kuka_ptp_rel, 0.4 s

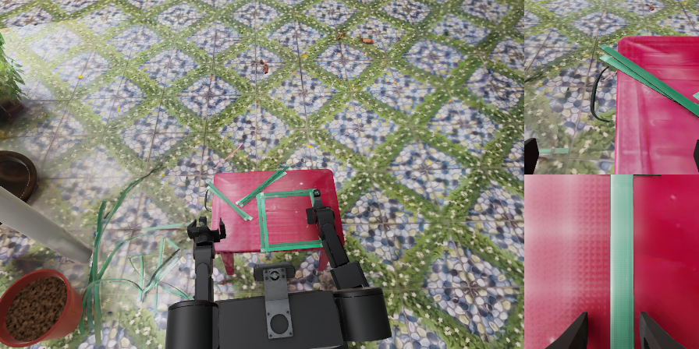R joints -13 14 13 -92 -14 -12 73, 462 -230 14, 47 0 -88, 1 -100 1, 33. L joints -4 -5 1 104 5 -1 -32, 445 225 82, 93 -2 -37, -3 -100 -1, 99. Camera -86 28 1245, 53 -3 -85, -9 -100 -2

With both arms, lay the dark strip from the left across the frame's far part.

R: PTP_REL {A1 -0.34, A2 0.18, A3 0.12, A4 -0.92, A5 0.05, A6 -0.36, A7 1.10}
R: GRIP(34.5)
